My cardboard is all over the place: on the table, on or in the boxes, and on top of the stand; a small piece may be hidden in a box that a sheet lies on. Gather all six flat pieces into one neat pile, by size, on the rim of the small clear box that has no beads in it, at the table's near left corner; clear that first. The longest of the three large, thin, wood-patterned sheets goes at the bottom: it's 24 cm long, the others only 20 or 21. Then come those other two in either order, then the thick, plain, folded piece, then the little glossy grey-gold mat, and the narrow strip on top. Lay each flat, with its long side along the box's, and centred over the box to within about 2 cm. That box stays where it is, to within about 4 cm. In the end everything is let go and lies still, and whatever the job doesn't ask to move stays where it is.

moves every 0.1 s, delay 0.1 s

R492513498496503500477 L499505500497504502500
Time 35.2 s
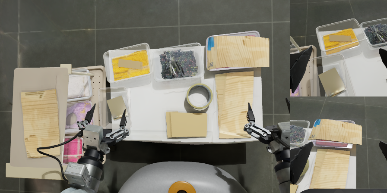C582 R557676249491555583599496513092e624638119 L448679245513559580599500485092e380638116

R485526496493506501477 L499510499495509504500
R478532496492507502482e479532522 L495510501495510506500e471464525
R487520498495504501494e496510523 L496507500496505504500e475467524
R486518499495504501476 L496507500496506504500
R486526497493506500477 L499511498495509504500
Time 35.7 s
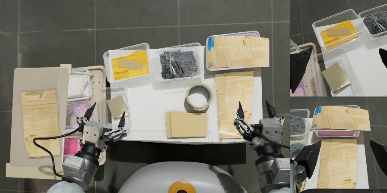C582 R551687247498563578600498504067e618648126 L448683245518566573596504473092e371627124

R477533495491507502482e476526522 L495512500494510505500e484469523
R487520498495504501494e495507524 L497508501496506503500e486472521
R488518500496504500476 L495507501497506504500
R487527497493506500477 L498511498495509505500
R478534495491507501483e474520521 L495512500494510506500
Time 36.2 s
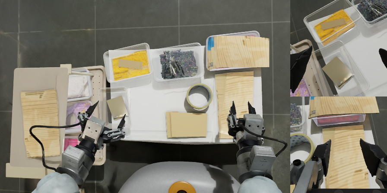C582 R544699246505571570600500494036e609657134 L447688244524573564590507458092e366616132

R488520498495505500494e492506522 L496507501496505503500e494484515
R488519499495504500480 L496507501497505503500e494483516
R486527497493505500481 L497511499495509505500
R480533496492506501487 L496513499494510505500
R488521498495504501500e487507512 L496507502497505503500
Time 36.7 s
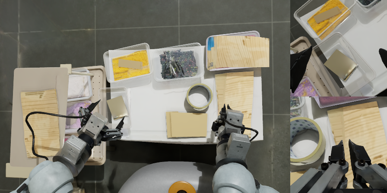C582 R536712244510579560599500484006e599665141 L446693243527580554582510444092e364612139

R491522500498502500495e495502511 L497507501496505503500e497488516
R493528503499502499495 L499510499494509504500e495478526
R488538500 L493512500494510506500
R492523501 L494508501497506504500
R498510499 L494511500495508505500
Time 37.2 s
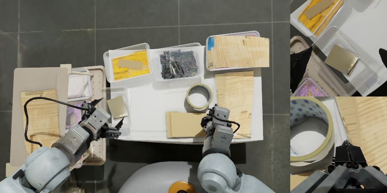C582 R530725244512581557598500480000e593668144 L446697243528586543573510433092e364605149

L495515498492513507500
L492518500490516509500e505468546
L490520500489517510500e508470549
L487520501490517510500e512474548
L487519502491515510500
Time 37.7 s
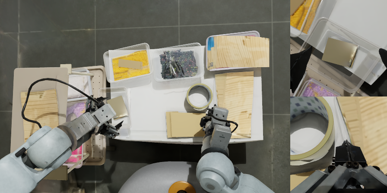C582 R530726244512582556598499480000e592668144 L445705242526594524554506416092e366595165

L491520500491515509500
L493520501491515508500
L493522502494509505500
L495521502498503502500e511495521
L496519498e509494515
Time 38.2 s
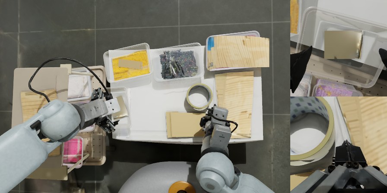C582 R530726244512582557598499480000e592668144 L442715242518598507533500406092e374591183

L496514499499501502500
L497511502
L499510501
Re503498504 L498510499e507494510
Re503498504 L499509499499501500500e508491512
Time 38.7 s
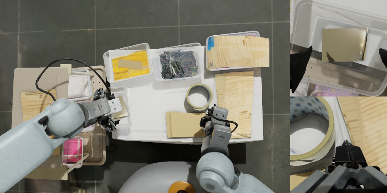C582 R530726244512582557598500480000e592668145 L441721241517598505532500405092e377590187

R503500500 L497507501
R503500500 L497507501
L499505499
L499503498e506494507
Le505493507
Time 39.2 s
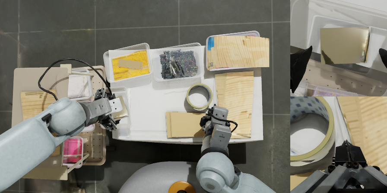C582 R530726244512582557598499480000e593668145 L441724241517598505531499405092e379589191

hold
hold
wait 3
R499505499 L499507499
R498510497 L498513499
R499511497 L498513497
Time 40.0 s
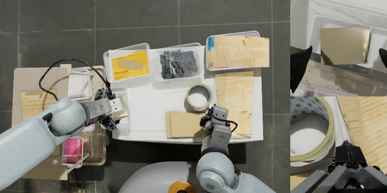C582 R530727244512581557598500480000e593667145 L441726242517598505531500405092e381587193

R499510497 L498509498e508497510
R509506499 L500506500e509494511
R519504499 L498505501
R526501500 L498503501
R525500501
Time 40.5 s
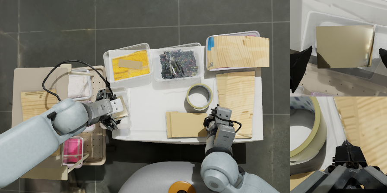C582 R534730244512582557598500480000e596666144 L440730241516599505531499405092e383587196

R522500500 L500501499500500501475e506494507
R520501500 L500501499500500501475e508492508
R516501500 L501499500500500500481
R510501499 L499501499499500500488
R509501499 L499500499500500500488
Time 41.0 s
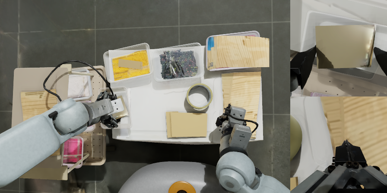C582 R544730244512581557598500480000e604661142 L440730241516599504531499405080e385585198

R507502499 L500500500500500500488
R509502499 Le507492507
R509502499 Le509491509
R510502499
R510502499
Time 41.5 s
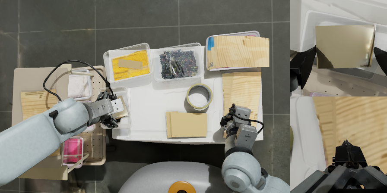C582 R547729244511581557598500480000e606660141 L440730241516599504531499405080e387584199

R506502499
R503502498
R502502498
R502502498
R501502498
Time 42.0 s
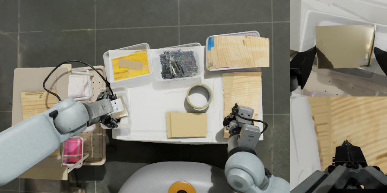C582 R549729244512581557598500480000e607659141 L440730241516599504531499405080e387583199

R501502498
R501502499
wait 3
R502494499 L500485501
R504487499 L500470501
R503486501 L501472502
R500490504 L504473499500499500490
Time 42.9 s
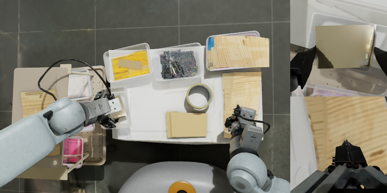C582 R550728243512582556598499480000e608658140 L440723242516599504531499405080e386579197

R499495503 L505469496500498500490e498476492
R499496502 L507472500e502476495
R499496502e504497507 L518487497501492500490
R499497502e504496507 L530497493500485501490
R499498502 L528498491499491500490
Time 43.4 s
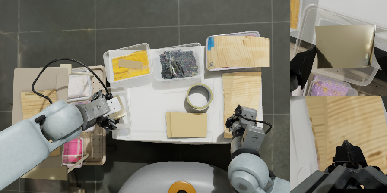C582 R550726244512582556598499480000e609657141 L444713241514599507542500409080e385571195

L528500492500491499490e514497514
L531502494501485500490e518499519
L524501493500491501490
L525502492500490500490
L530503493500485500490e521503520
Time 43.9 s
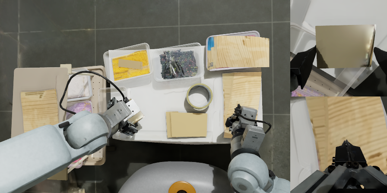C582 R550726244512582557598499480000e610657142 L457713238512599510560501420080e391573202

L528502491500491499490e524495519
L524501494500491500490
L528502494500485501490
L527501494500490500490
Re503497505 L527502492500490500490
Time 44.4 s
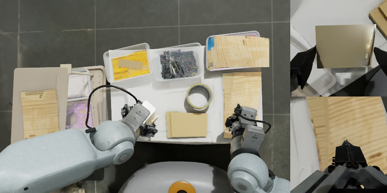C582 R550726244512582557598500480000e610657142 L470714234509599513577501436080e401575210

Re503497505 L530503494501485500490e522514516
L527501493500491499490
L525501493500490500490
L531502495501485500490
L528502494500491499490
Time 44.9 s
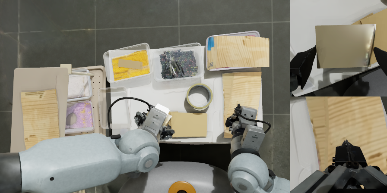C582 R550726244512582557598499480000e611656143 L482715231504599515590503456080e410581216

L525502495500490500490
L530503495501484500490e518531509
L528501494500490499490e510530505
L524505494499489499490
L525507498501486500490
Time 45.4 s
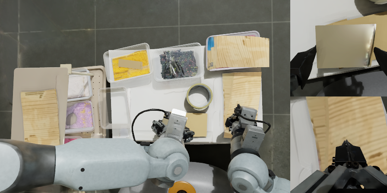C582 R550726244512582557598500480000e611656143 L495717227501599516597503475080e419593220

L524507496500490500490e512536501
L515510498500492500490e502539496
L512513499500491499490
L510512499500492499490
L509509501500494500490e504523496
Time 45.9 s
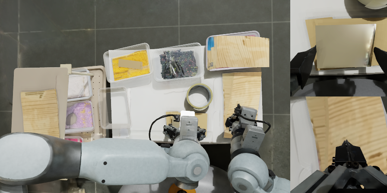C582 R550726244512582557598500480000e611656143 L503722226498599516600503493080e425606220

L506508501500495500490e502523495
L507507499500496499490
L504503501
L503504501
L502506501
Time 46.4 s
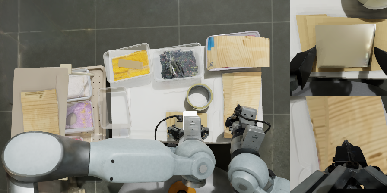C582 R550726244512582557598500480000e611656143 L505725225497599516600504499080e426613219

L502507500e499513496
L501506500e498512495
L500503500
hold
hold
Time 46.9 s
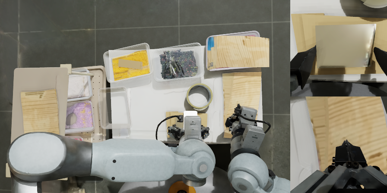C582 R550726244512582557598500480000e611656143 L506727225497599516600503499080e426616218

hold
hold
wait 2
L500500500500499500514
L500500500500499500513
L500500500500500500511
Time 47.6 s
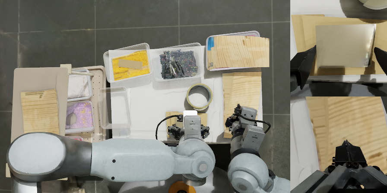C582 R550726244512582557598500480000e611656143 L506727226497599517600503500084e426616218

L500500500500500500505
hold
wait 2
L498485501
L496470501500501500500
L498467504
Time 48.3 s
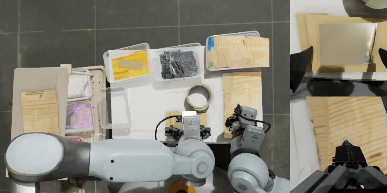C582 R550726244512582557598500480000e611656143 L505724225496599516600504500092e424615218

L492476510501510499500
L484483517501517498500
L478489523501518498492
L479495522501518498492
L479498522502518499490e472489488
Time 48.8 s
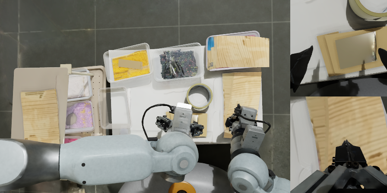C582 R550726244512582557598500480000e610657143 L499715233504598517597500477089e414604217

L478498522502518499493e473490487
R487500499501507500500 L479498521501518498492
R474500499503515499500 L478498523501518498494
R459502497505517500500 L477499523501517499492
R461504496505516499500 L477499524501517499494e490474495
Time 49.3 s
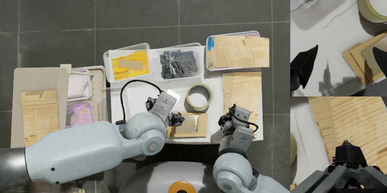C582 R545725244522579557594499466000e601663144 L489714244513598516583498445077e401598211

R473510496502510500500e450524492 L477498524501518498492e494470498
R484515498500505500500e465515486 L474497525502518499494
R497516497499503500500 L474499524502517500492
R498512498 L477499523501517499495
R501506499 L476498524501517499492e509473505
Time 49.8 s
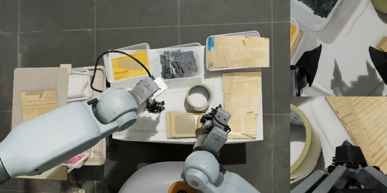C582 R535729244530577557589500454000e582672142 L480713255522597512560497420067e398588209

R500503499e490504489 L475498526502517499494e514470508
Re488505487 L474498526502518500492
R498502497 L474499525501517499495
L475499526502517499492
L475498527502518499494
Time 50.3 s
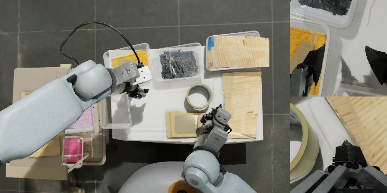C582 R536730244530577557589499454000e580673139 L470713266529596505530496405057e402580211

Re490503491 L476498526502518499492
Re489503489 L475499527502517499494
R499502498 L476501524501517500492
L477501524501516500494
L485500518501510500500
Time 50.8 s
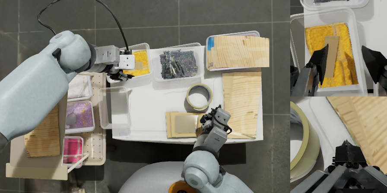C582 R535730244530577557589500454000e578674137 L460712277533594497496498400047e407582215

L489508511501504500500
Re491502492 L495514504501503500500
Re490502491 L496516502
L498512503500502500500
L498509503
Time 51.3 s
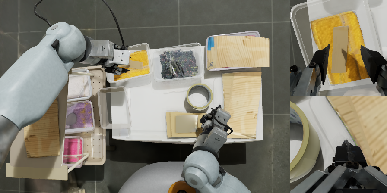C582 R535730244530577557589500454000e576674135 L456716281533594495488499401044e411587217

L498508502
L499507502500502500500
L500507502
L499507502
Re493501495 L499505501
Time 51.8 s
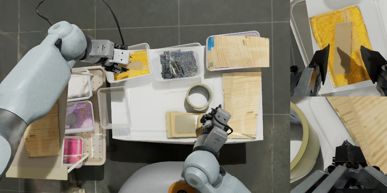C582 R536730244530577557589500454000e575674134 L455720282533594495486499401044e413591218

Re494501495 L500503500
hold
L502500500
L502500500
L502500499
hold
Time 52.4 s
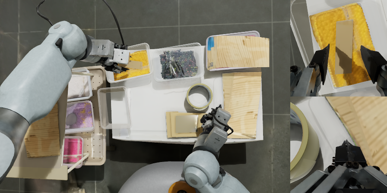C582 R536730244530577557589500454000e574674133 L455721283533594495486499401044e414593218

hold
hold
hold
R505500500 L501506500
R511500500 L502512500
R516500500 L501512500
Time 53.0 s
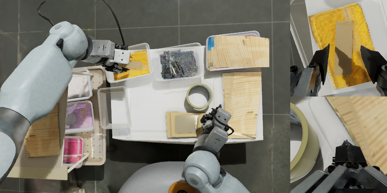C582 R536730244529577557589500454000e575674133 L455723282533594494486499401044e414593218

R519500500 L500508501
R518500500 L500505502
R519500500e506498492 L501506501
R517500500e504498492 L501504501
R515501500 L500502501
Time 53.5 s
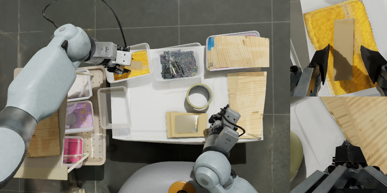C582 R543730244529577557589500454000e579673130 L455726282533594494486499401044e415597218

R513501500
R510500500
R509501499 L500501500500501500471
R510501499 L500501500500501500471
R512501499e501499494 L500501500500500500478
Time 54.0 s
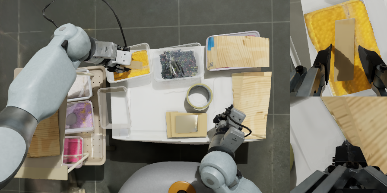C582 R546730244529577557589500454000e580672129 L455726283533594494485499401033e416597219

R512501499e500499494 L499501500500500500489
R507501499 L499501500500500500489
R504501499 L500500500500500500489
R503501499
R503501499
R503501499
R503501499
R503501499
R503501499
R503501499
R502501499
R502501499
R502501499
R502501499
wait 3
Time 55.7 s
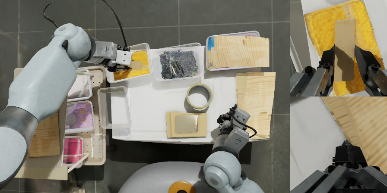C582 R549730244529577557589500454000e581672127 L455727283533594494485499401027e415596219

hold
R501486500500500500514 L500483500
R501472499500500501506 L500467500
R505470501503498508506 L505459498
R512477500504497514500 L510463491500499500490
R516486499503498510500 L510478489
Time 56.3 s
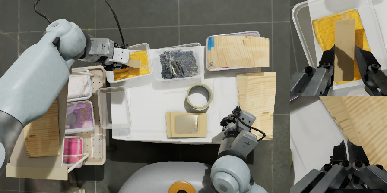C582 R551724242523579557589506456005e584670125 L456715282532594495486499401027e412588217

R512488501503498509500 L516491484
R509492499502497511500 L522499477500498500490
R516491498503497511500e536476486 L528500471e489492493
R515491498503497511505e537473486 L528499471500498500490e489495493
R517491498503497511505 L529499473
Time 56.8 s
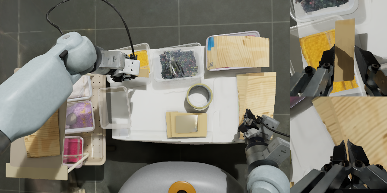C582 R558722240505580559588525460005e599661115 L465712272531595496489499401027e408581215

R515492499503497512500 L530498472500499499490
R517493498502497511500 L529499472500498499490
R517494497502497511500 L528499472500498500490
R517494497502498511500 L529499472499498500490
R517495497502498511500e522471492 L530498473
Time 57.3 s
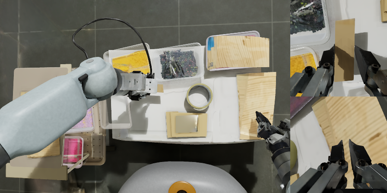C582 R564719237484577562583545466009e612647108 L477713258531595497494499400027e406579214

R517495497502497511500e523470495 L529499473500499500490e498505500
R519496497502497510500 L529499473500498500490e499506500
R517497496502497510506 L530500471
R517497496502497511506 L528501471500498499490
R517497496501498511505e518475504 L529501471
